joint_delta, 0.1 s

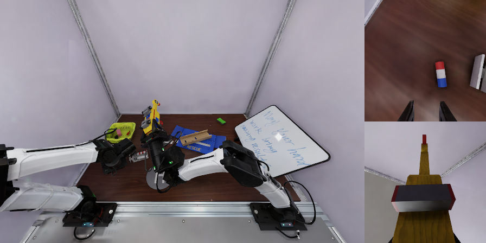R joints 79 136 97 79 52 104, 235 138 310, 86 32 40, 0 79 -62, 44. L joints -38 69 35 -51 -31 -68, 194 357 59, 37 36 -85, 54 -83 -12, 29. Camera -171 0 651, 78 1 -63, 0 -100 -1

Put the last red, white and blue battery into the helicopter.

R500500500500500500456 L415529476556337352499
